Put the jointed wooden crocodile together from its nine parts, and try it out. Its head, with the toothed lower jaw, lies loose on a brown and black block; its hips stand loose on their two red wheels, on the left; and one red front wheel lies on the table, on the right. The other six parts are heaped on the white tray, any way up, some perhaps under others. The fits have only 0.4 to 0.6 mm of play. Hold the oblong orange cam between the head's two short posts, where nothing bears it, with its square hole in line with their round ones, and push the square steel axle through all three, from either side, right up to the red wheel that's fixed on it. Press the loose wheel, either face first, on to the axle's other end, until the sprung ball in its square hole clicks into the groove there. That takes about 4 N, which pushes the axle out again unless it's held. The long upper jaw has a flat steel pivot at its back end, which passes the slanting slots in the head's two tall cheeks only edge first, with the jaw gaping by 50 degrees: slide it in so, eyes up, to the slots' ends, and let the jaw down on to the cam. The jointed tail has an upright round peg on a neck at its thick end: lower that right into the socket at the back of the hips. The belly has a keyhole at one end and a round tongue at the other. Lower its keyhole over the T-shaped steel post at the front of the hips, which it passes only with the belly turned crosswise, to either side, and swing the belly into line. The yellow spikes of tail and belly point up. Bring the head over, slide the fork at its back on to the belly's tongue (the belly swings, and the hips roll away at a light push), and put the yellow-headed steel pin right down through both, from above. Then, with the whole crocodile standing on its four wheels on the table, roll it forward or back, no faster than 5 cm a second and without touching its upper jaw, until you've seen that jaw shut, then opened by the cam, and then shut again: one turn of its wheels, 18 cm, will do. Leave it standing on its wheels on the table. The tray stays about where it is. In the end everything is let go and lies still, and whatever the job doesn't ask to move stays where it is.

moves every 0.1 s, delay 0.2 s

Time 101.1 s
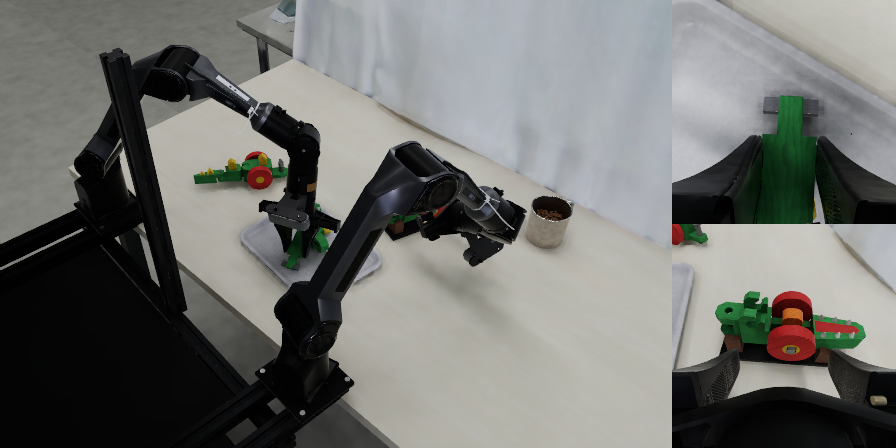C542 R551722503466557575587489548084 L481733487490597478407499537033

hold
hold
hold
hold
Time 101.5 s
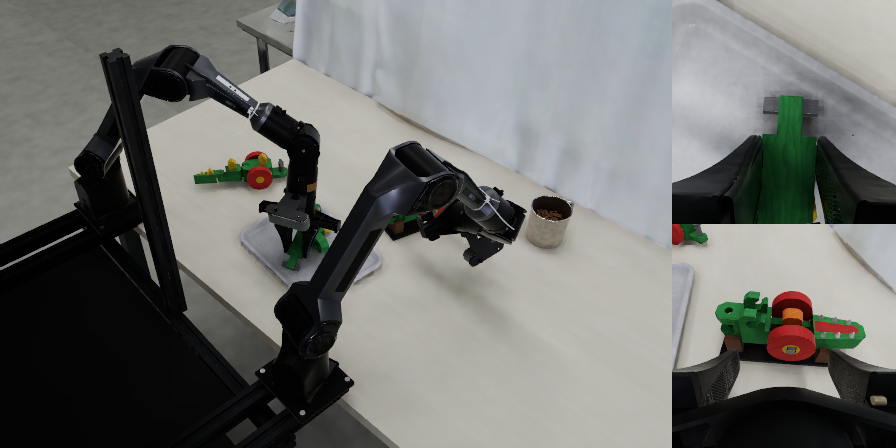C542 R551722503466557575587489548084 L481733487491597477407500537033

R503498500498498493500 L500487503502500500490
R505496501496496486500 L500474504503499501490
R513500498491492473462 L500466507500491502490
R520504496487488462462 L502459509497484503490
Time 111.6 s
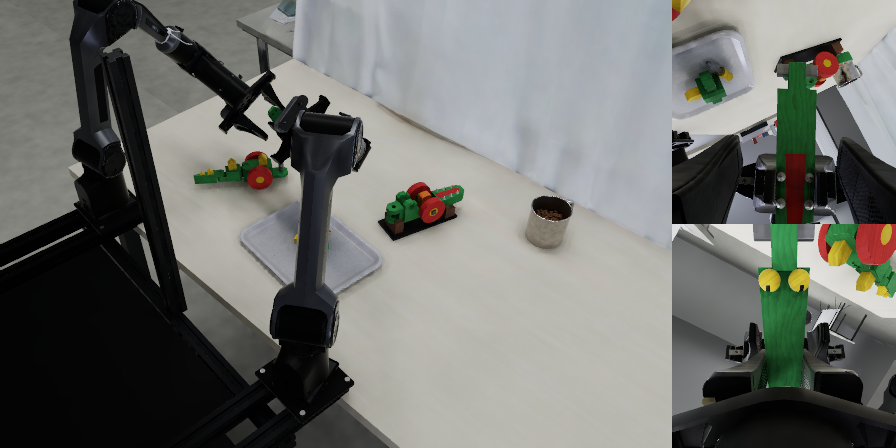C542 R474693547438520576437545437028 L470701549577542452563455563062

R583480530485542507490 L515505497511507496500
R590486521484546511490 L531510495523512491538
R593489513485548514490 L544516495533516488538
R594493500487550516490 L557520491541520484524
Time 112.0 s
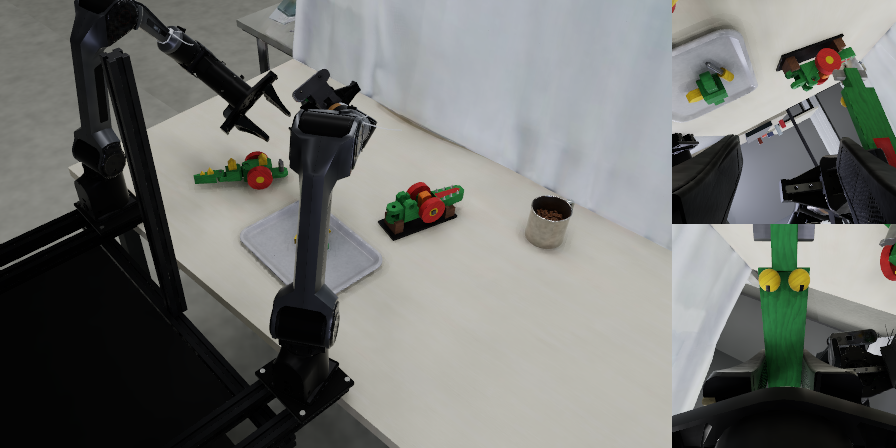C542 R496688557471531591414534461028 L473701547575543450566448555075

R595494491489551517490 L564521487545523481506
R593497478491552517490 L567520479546525479500
R590499469493553518490 L567520473546525478500
R585503457495554517490 L565519465546526478500
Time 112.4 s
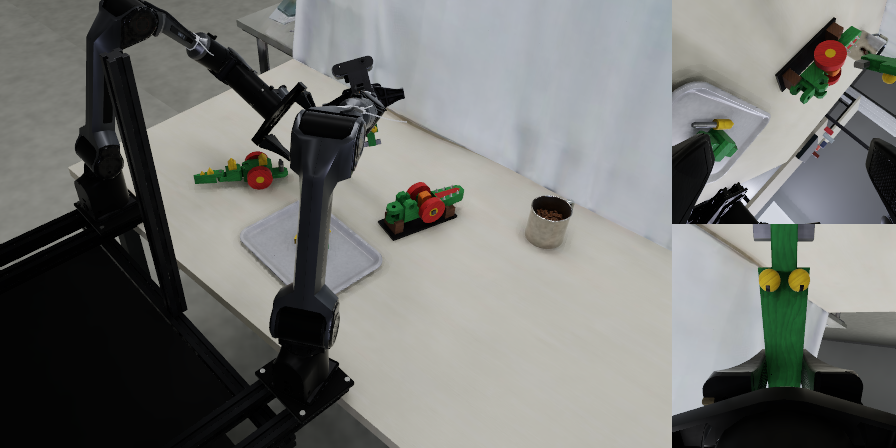C542 R524688556515544589402516509028 L491707541571552452561421506099

R581505449496555516490 L563519460545526478500
R570509442496551512490 L556517458542524480500
R561513437495549510490 L550515458538522481500
R545518441495541508490 L540513463531518484500
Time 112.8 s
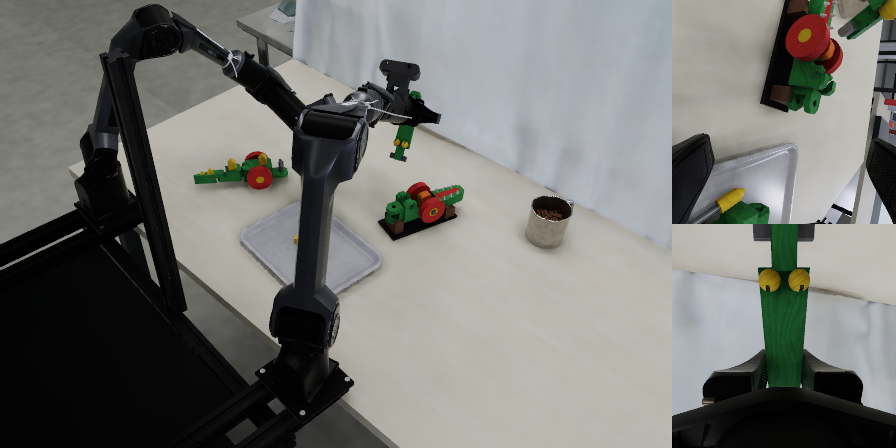C542 R548692543552555565421502561028 L510713526569557455534420451099

R534519447494534505490 L533511468526515487500
R520520459494524503490 L523508478518510491500
R510522467494517502490 L517505486513506493500
R500518479497509502490 L512503495508502496500
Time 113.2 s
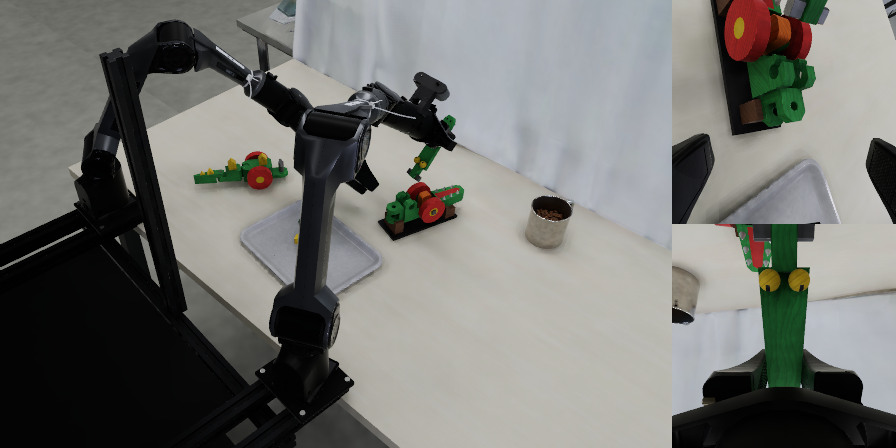C542 R558697527568563539450500587028 L520717513569559458509436424099

R493514488500504501490 L509502500505500497500
R495507493 L507502502503499498500
R498501495 L506502502
R501497496 L506502502
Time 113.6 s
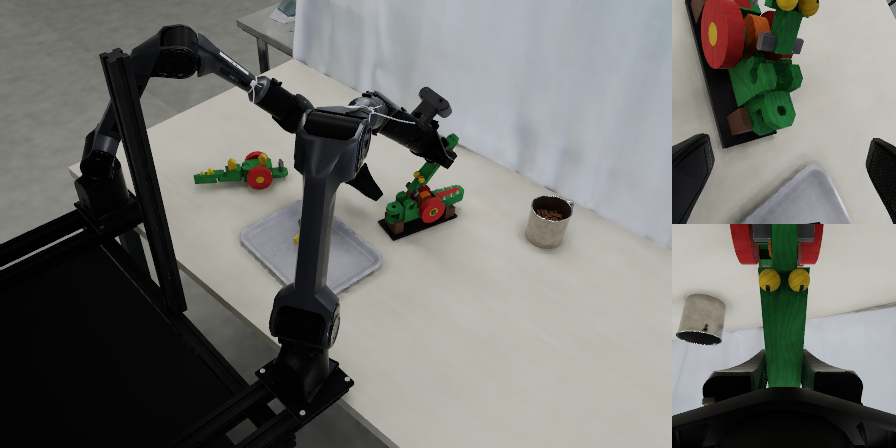C542 R557703523568565534456499590028 L522717512569559459506439421099

R502496496 L505502501
R502496496 L504501501
R502496496 L503500501
R501496497 L502499500
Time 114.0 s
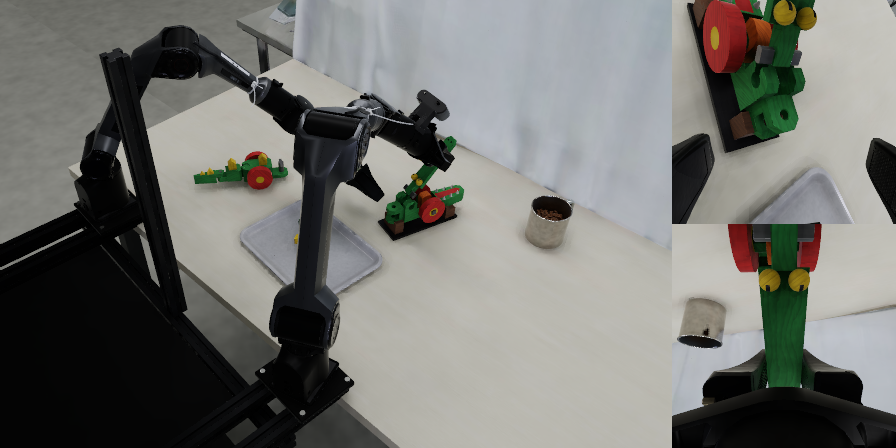C542 R557703523568565534456500590028 L523718512570560460506440420099

R501496498
R501497498
R501498499
hold
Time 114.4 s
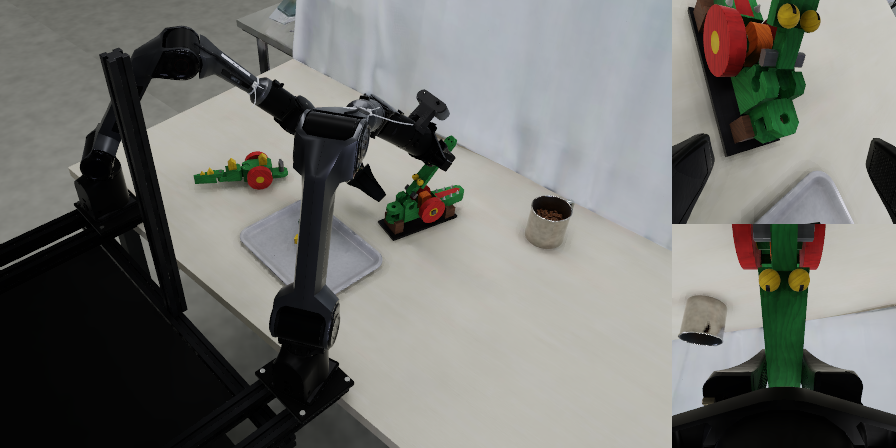C542 R557702523569564534455500589028 L523718512570559461506440420099

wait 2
R506500498501500500490
R512501496502499500490
R510501497
R508501499
R500501502
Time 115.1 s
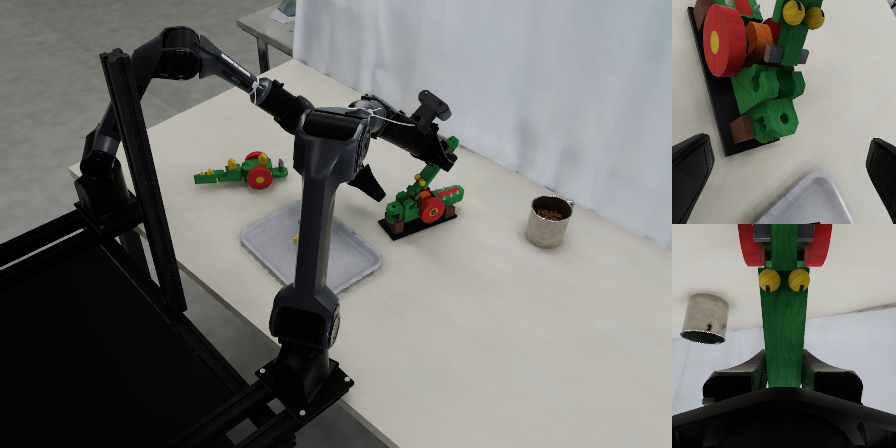C542 R559702521569563535455500589028 L523718512570559461506440420099

R494501504501498501490
R494503503
R495504502
R496503502
